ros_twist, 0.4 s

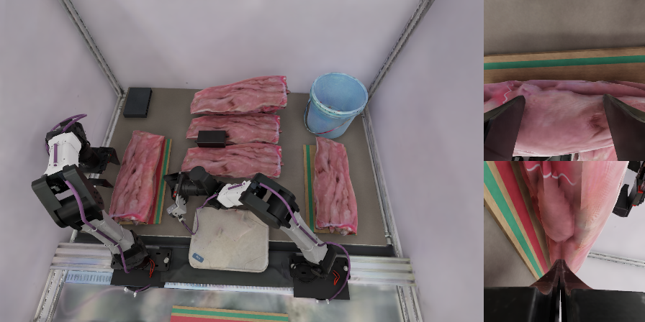R 277 254 68, 7 97 -25, 3 25 97, 0. L 277 451 92, -2 7 -100, 100 0 -2, 90. Camera -110 -48 968, 47 2 -88, 4 -100 0

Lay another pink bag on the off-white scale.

right_twist: {linear: {x: 0.000, y: 0.000, z: 0.003}, angular: {x: 0.01, y: 0.01, z: 0.00}}
right_gripper: {position: 0.000}
left_twist: {linear: {x: 0.000, y: 0.003, z: -0.005}, angular: {x: 0.00, y: 0.01, z: 0.02}}
left_gripper: {position: 0.091}
